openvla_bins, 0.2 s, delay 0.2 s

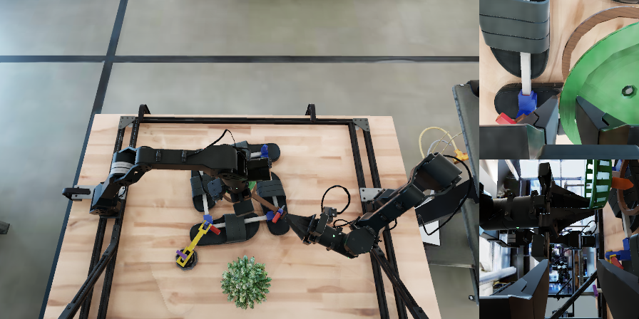R 141 170 867, -90 -40 19, 0 42 91, 34. L 7 101 942, 17 41 90, -26 -86 44, 13. Camera 1054, 0 -43 -90

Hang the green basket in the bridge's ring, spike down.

128 128 128 128 128 128 115 128 128 128 128 129 128 0
